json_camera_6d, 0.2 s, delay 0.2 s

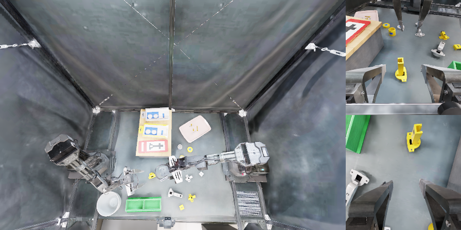R -33 359 965, -52 51 69, -30 -86 41, 38. L -178 379 949, 82 0 58, 30 85 -42, 63. Camera 1135, 3 -44 -90
{"right": {"position": [-0.033, 0.359, 0.965], "rotation": [-0.799, -0.011, -0.602, -0.297, -0.862, 0.410], "gripper": 0.038}, "left": {"position": [-0.178, 0.379, 0.949], "rotation": [0.493, -0.522, -0.696, 0.304, 0.853, -0.425], "gripper": 0.063}}

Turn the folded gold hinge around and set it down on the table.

{"right": {"position": [-0.084, 0.361, 0.964], "rotation": [-0.745, -0.038, -0.666, -0.323, -0.853, 0.411], "gripper": 0.038}, "left": {"position": [-0.210, 0.377, 0.938], "rotation": [0.507, -0.512, -0.694, 0.311, 0.859, -0.407], "gripper": 0.063}}
